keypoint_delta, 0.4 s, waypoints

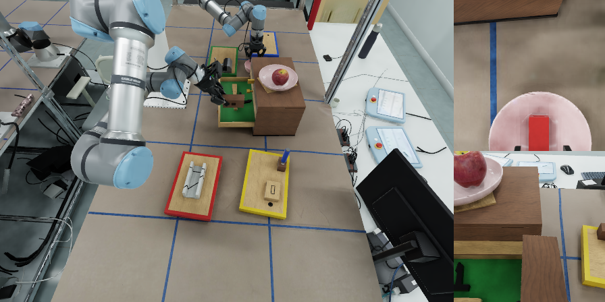R 8 752 812, 66 75 1, 2 0 -100, 43. L 190 918 1374, 0 100 0, -100 0 7, 46. Camera 1006, 1 82 57, 100 -1 0

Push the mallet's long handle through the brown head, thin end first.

R500501500501500460499500542 L417477397507492428507488434
